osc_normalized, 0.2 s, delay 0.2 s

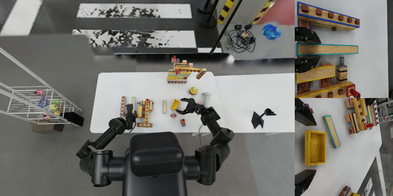R 486 -248 47, 40 70 -59, 87 -50 -1, 106. L 421 154 56, 59 -3 -81, -5 -100 0, 31. Camera 47 22 1337, 37 0 -93, -2 -100 -1

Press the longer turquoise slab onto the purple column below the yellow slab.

[0.000, 0.000, 0.000, 0.000, 0.000, 0.000, -1.00, 0.006, -0.002, -0.009, 0.000, 0.000, 0.000, 1.00]
